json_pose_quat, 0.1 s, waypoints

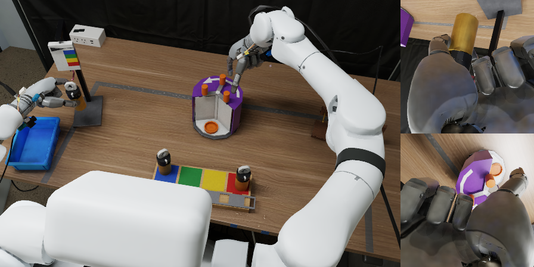R 651 -77 238, -32 1 -95, -94 -16 31, 94, tips -35 -103 244, -33 -217 244, -3 -139 141, 17 -141 135, 35 -148 125. L 558 436 166, 31 -54 -78, 87 49 0, 38, tips -62 142 224, -62 192 226, -30 149 127, -9 151 124, 10 157 116. Camera -168 -104 1093, 58 10 -81, 17 -98 0
{"right": {"position": [0.651, -0.077, 0.238], "rotation": [0.100, 0.752, -0.639, -0.125], "gripper": 0.094, "thumb": [-0.035, -0.103, 0.244], "index": [-0.033, -0.217, 0.244], "middle": [-0.003, -0.139, 0.141], "ring": [0.017, -0.141, 0.135], "little": [0.035, -0.148, 0.125]}, "left": {"position": [0.558, 0.436, 0.166], "rotation": [0.286, 0.474, 0.816, -0.168], "gripper": 0.038, "thumb": [-0.062, 0.142, 0.224], "index": [-0.062, 0.192, 0.226], "middle": [-0.030, 0.149, 0.127], "ring": [-0.009, 0.151, 0.124], "little": [0.010, 0.157, 0.116]}}

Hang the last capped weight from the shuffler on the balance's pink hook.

{"right": {"rotation": [0.097, 0.751, -0.641, -0.127], "gripper": 0.095, "index": [-0.033, -0.216, 0.245]}, "left": {"position": [0.572, 0.444, 0.163], "rotation": [0.288, 0.472, 0.817, -0.165], "gripper": 0.000}}
